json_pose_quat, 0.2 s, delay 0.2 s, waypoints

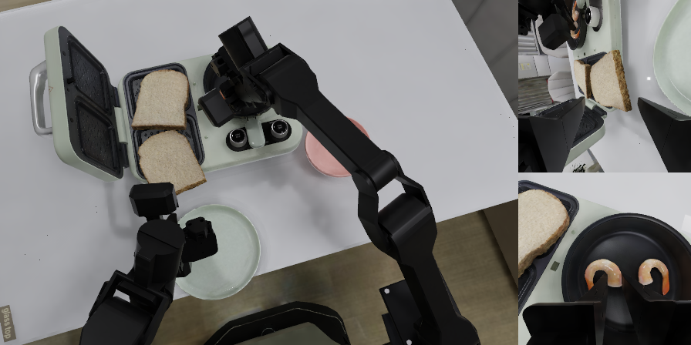R 554 -51 82, 51 22 -83, 40 -92 1, 16. L 340 116 119, 81 -13 -57, -57 9 -82, 64. Camera 148 -2 766, 31 -7 -95, -23 -97 -1
{"right": {"position": [0.554, -0.051, 0.082], "rotation": [0.056, -0.936, -0.197, -0.287], "gripper": 0.016}, "left": {"position": [0.340, 0.116, 0.119], "rotation": [0.301, -0.576, 0.674, -0.351], "gripper": 0.064}}

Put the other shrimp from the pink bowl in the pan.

{"right": {"position": [0.555, -0.051, 0.074], "rotation": [0.056, -0.937, -0.197, -0.284], "gripper": 0.025}, "left": {"position": [0.340, 0.116, 0.120], "rotation": [0.299, -0.576, 0.675, -0.352], "gripper": 0.066}}
